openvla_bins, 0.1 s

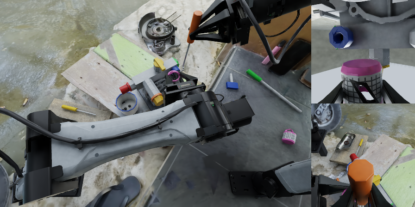R 87 -155 313, -90 20 39, -3 -91 40, 16. L 52 -76 418, -24 -74 63, -97 22 -11, 36. Camera 692, 0 -39 -92

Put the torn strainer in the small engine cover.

139 130 130 118 135 139 0 131 134 126 129 137 123 0
